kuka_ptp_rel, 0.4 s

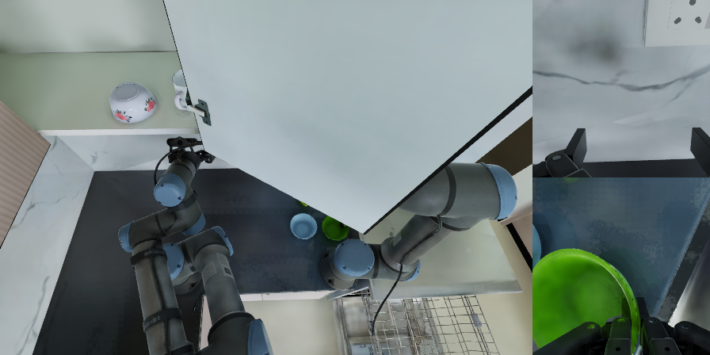R joints -94 -98 -136 -220 247 154, 175 -350 27, -2 39 -92, 34 -86 -37, 7. L joints -66 -36 -150 -28 68 14, 374 221 317, 86 -2 -52, -3 -100 0, 87. Camera -196 -12 1069, 50 -1 -86, -3 -100 0

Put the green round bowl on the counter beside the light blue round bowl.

R: PTP_REL {A1 -0.14, A2 -0.18, A3 -0.02, A4 0.30, A5 0.09, A6 -0.12}
R: GRIP(0.3)
L: GRIP(87.6)
